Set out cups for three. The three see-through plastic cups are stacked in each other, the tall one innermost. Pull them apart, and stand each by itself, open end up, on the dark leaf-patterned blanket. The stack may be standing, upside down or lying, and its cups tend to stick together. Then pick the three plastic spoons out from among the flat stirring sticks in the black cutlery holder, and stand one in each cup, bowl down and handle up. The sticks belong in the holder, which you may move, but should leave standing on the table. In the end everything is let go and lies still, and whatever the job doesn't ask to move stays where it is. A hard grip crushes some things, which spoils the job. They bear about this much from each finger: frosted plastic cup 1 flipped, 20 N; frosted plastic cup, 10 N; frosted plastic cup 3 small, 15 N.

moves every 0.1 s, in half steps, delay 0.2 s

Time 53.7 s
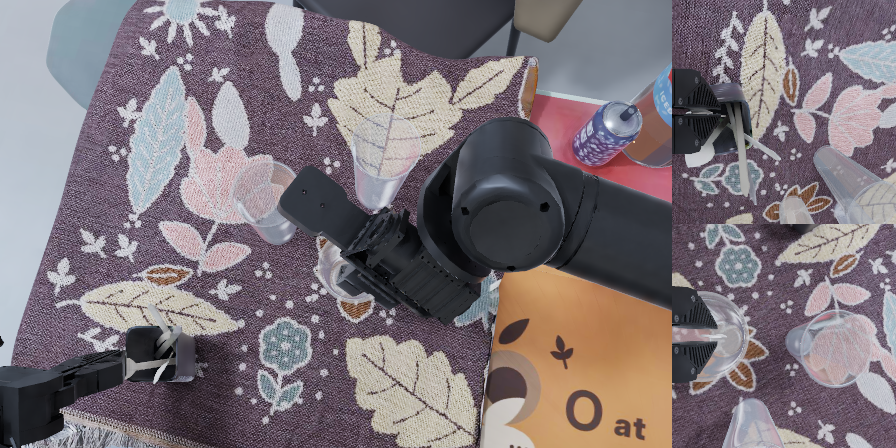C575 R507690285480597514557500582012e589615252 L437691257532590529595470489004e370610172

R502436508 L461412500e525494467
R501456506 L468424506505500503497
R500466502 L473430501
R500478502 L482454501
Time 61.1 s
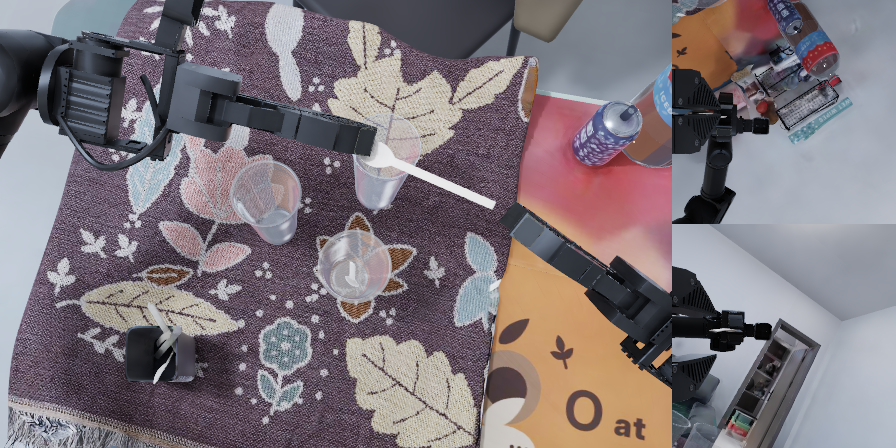C575 R546653291418470548499585552037e625626189 L510641306596522484510416447004e395650266

R509500504499504511500
hold
hold
hold
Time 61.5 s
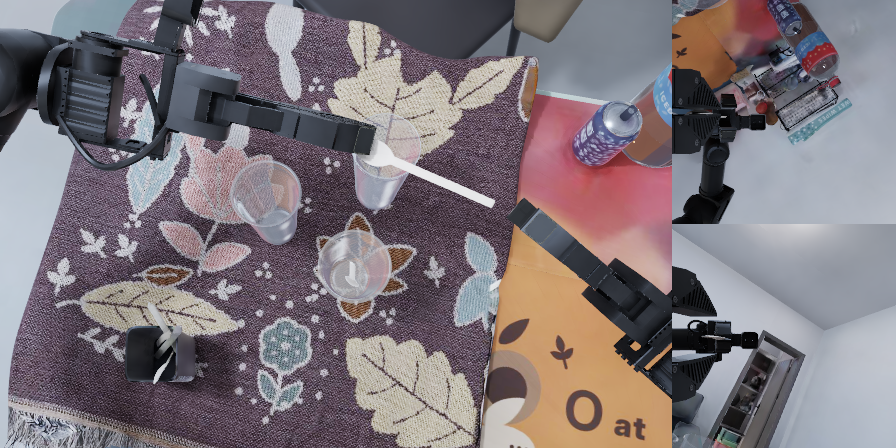C575 R548652292422463551493585552037e625627190 L510641307596522484510416447004e394650266

hold
hold
hold
hold
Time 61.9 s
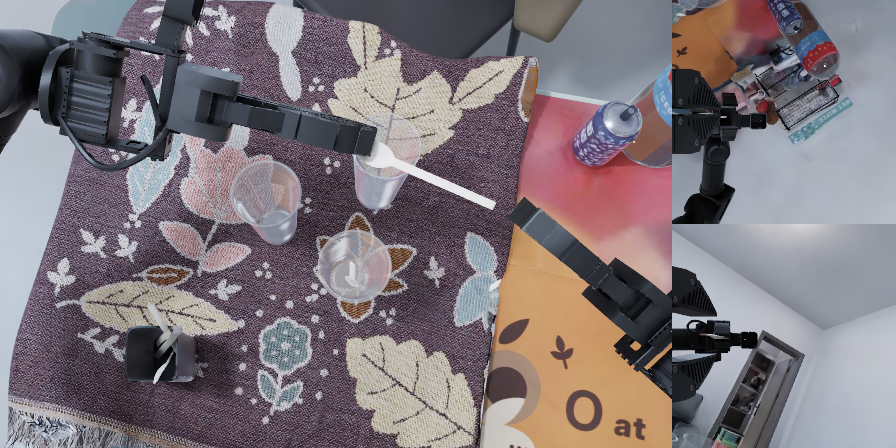C575 R548653292423463551493585552037e625627190 L510641306596522484510416447004e394649266

R490496501498502500500
R480492503498504500500
R465488507500504500489
R455488511500504500489
R457488509500502500491
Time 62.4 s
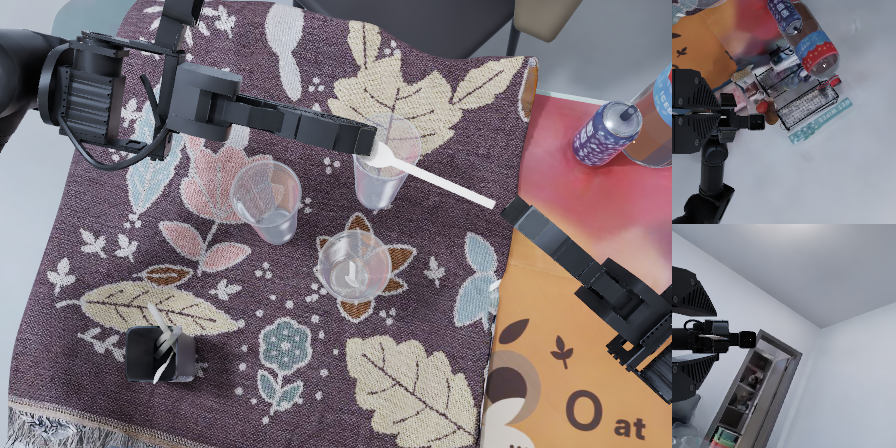C575 R545651293424463553494586551035e625628191 L510641306596522484510416447004e394649266

R467490508
R483494504
R490494502
R497498503500500500475
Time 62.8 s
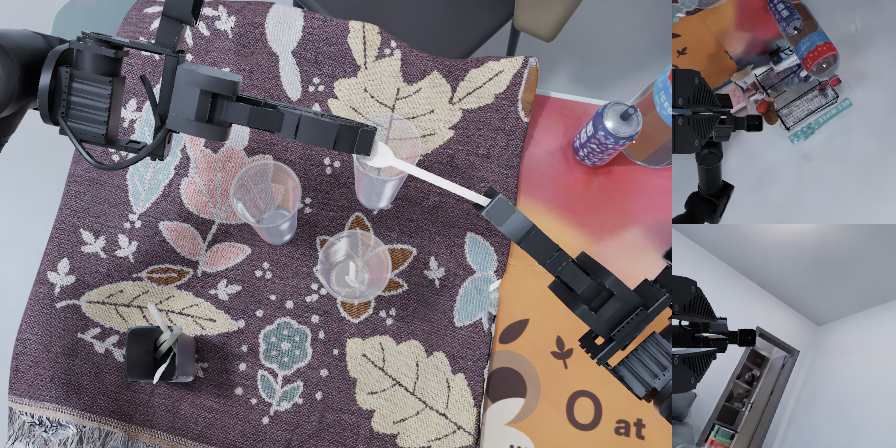C575 R538650295424463554494586551026e624629192 L510641306596522484510416447004e394649266

R497498503500500500475
R499498502500500500483
hold
L500500500500500500515
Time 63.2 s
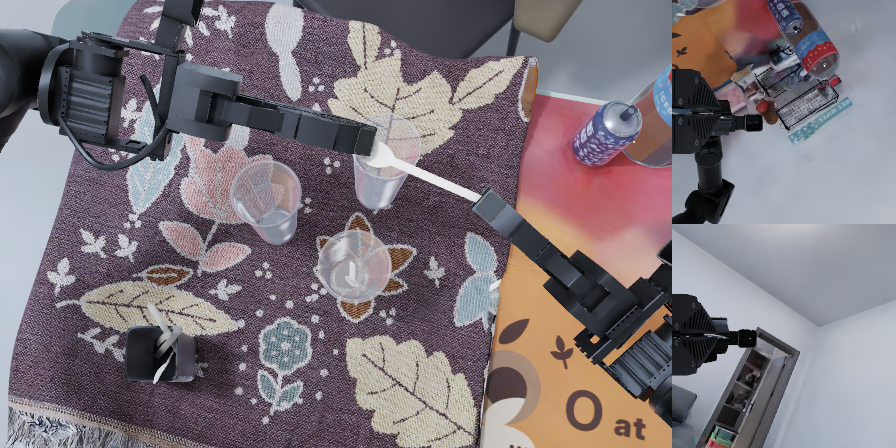C575 R537650295424463554494586551002e624629193 L510641306596522484510416447004e394649266

L498500500500500500515
R506500499 L491498504500500502512
R513502495 L481496507500500500505
R517506494502500493500 L464494503500500506500
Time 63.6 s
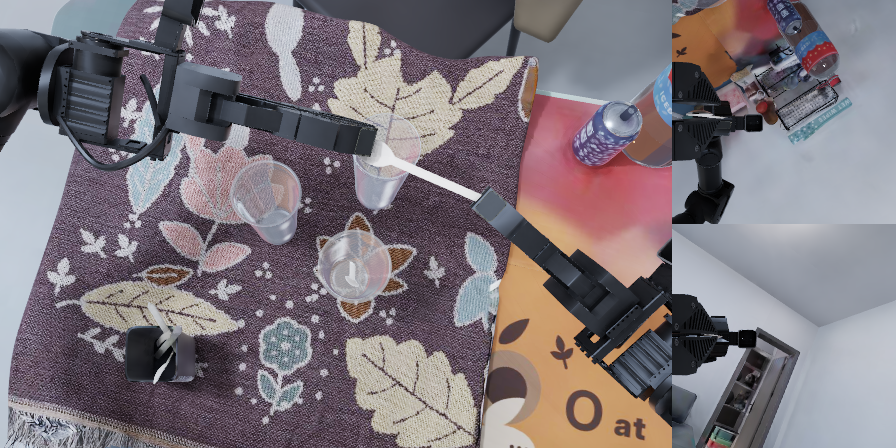C575 R537649295424463554494586551002e624629193 L510641306596522483510416447016e393648266

R515510494503498489500 L450496496499500513500e465456492
R493506498505494478500 L446504481502500522500e453442487
R476502502507492469500 L448516459504500532500
R466494505510490466500 L451520446503502536500
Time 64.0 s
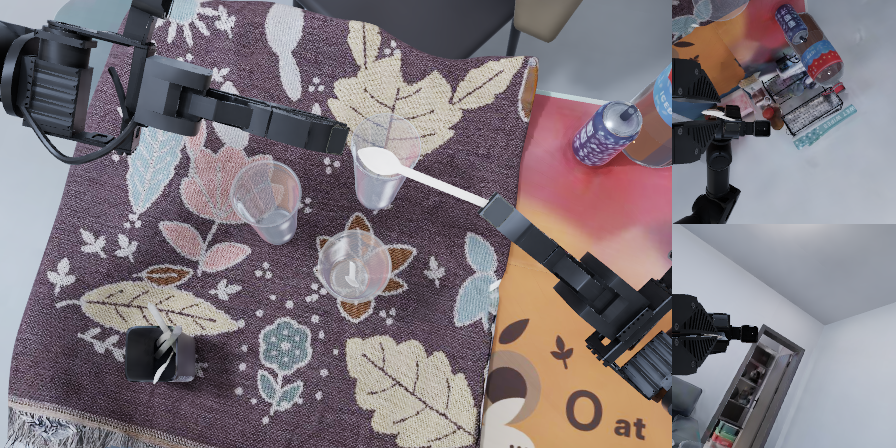C575 R539651294421467552498586552002e625628192 L502640306595528483516416448017e389643264

R462494506511490464500 L453520446504502538500
R474492504509494477500 L473514466504502524500
R472492505507492480500 L472514464504502524500
R464502505507490469500 L461522452502502532500e475450482
